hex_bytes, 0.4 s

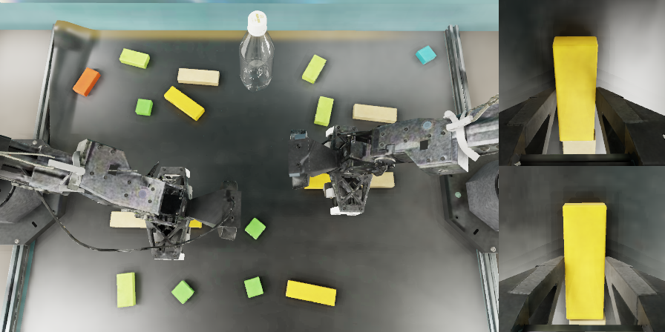R 143 685 163, -20 98 0, 0 0 100, 27. L -135 684 88, 1 100 0, -2 0 -100, 27. Camera 704, -1 96 27, 100 1 0

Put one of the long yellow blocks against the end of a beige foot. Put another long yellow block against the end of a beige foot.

8008008008057FB7FDB6C8047FD800800800800B8D
